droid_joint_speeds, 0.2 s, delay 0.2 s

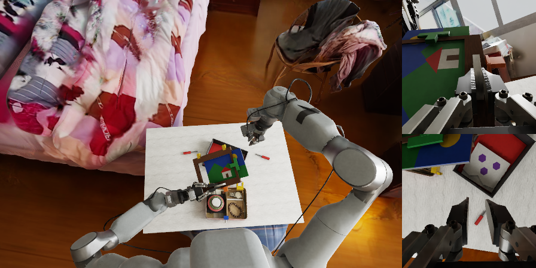R joints -106 -62 59 82 62 -10 -68, 508 -191 338, -4 15 -99, 99 15 -2, 21. L joints 36 -42 40 -92 -35 -46 26, 357 -46 217, 17 -97 16, -94 -21 -27, 8. Camera 49 49 1391, 44 -2 -90, -6 -100 -1

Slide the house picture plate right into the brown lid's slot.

[0.02, -0.03, -0.07, 0.00, 0.07, 0.05, 0.03, 0.78, 0.32, -0.09, -0.41, 0.00, -0.18, 0.22, 0.42, 1.00]
